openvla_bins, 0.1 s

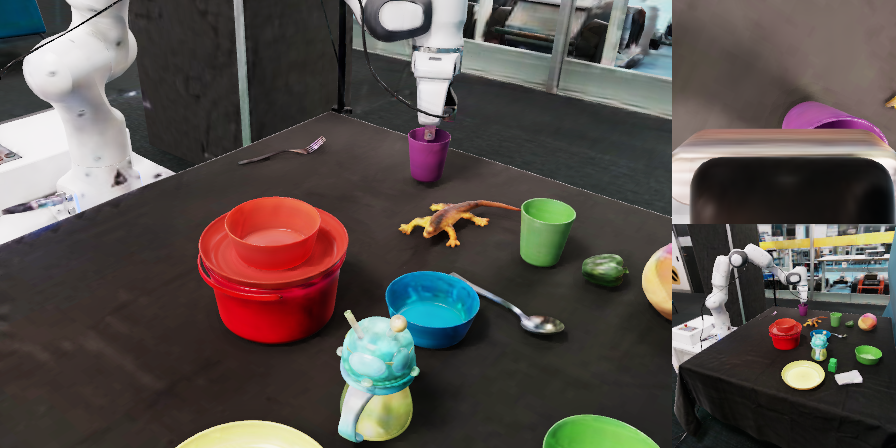R 171 -169 1170, -2 92 40, -18 39 -90, 4. Camera 530, 1 -86 -51

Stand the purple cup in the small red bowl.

125 120 118 128 128 128 0
